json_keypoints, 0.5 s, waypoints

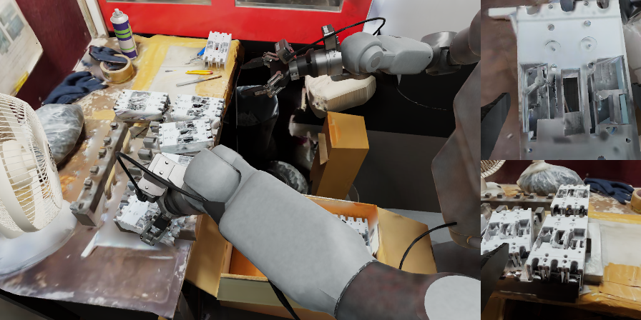R 545 -214 412, 95 14 -27, 14 -99 -2, 100. L 686 147 320, 52 -12 -85, -22 -97 0, 91. Camera 457 451 990, 8 -58 -81, -99 -13 0
{"right": {"points": [430.5, -231.3, 445.0, 536.1, -154.5, 413.6, 553.2, -273.6, 410.6]}, "left": {"points": [623.7, 161.8, 422.0, 673.1, 93.4, 320.4, 698.0, 201.4, 320.2]}}

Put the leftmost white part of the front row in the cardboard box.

{"left": {"points": [623.7, 161.6, 422.4, 678.8, 117.5, 320.7, 692.5, 176.4, 320.6]}}
